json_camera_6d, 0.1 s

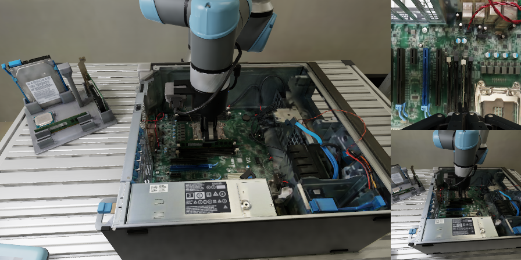R 28 30 578, 0 71 70, -6 -70 71, 3. Camera 485, 1 -69 -72
{"arm": {"position": [0.028, 0.030, 0.578], "rotation": [-0.998, 0.042, -0.046, -0.063, -0.701, 0.711], "gripper": 0.003}}

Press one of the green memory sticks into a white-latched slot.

{"arm": {"position": [0.028, 0.028, 0.577], "rotation": [-0.998, 0.042, -0.046, -0.063, -0.701, 0.711], "gripper": 0.018}}
